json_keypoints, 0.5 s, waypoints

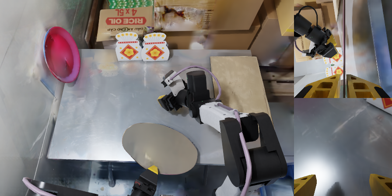R 405 -74 55, 55 55 -63, 71 -71 0, 61. L 114 -19 61, 87 -45 -20, -14 16 -98, 6. Camera -12 -27 825, 46 4 -89, 1 -100 -4
{"right": {"points": [339.6, -140.2, 130.9, 376.4, -45.2, 55.6, 434.0, -102.6, 55.3]}, "left": {"points": [9.4, 34.4, 85.0, 112.2, -17.3, 48.7, 115.8, -21.3, 73.7]}}

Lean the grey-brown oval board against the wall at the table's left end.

{"right": {"points": [339.3, -140.0, 130.7, 376.5, -45.1, 55.5, 433.7, -102.3, 55.2]}, "left": {"points": [75.7, 80.5, 138.1, 187.6, 82.6, 93.7, 193.1, 87.1, 112.4]}}
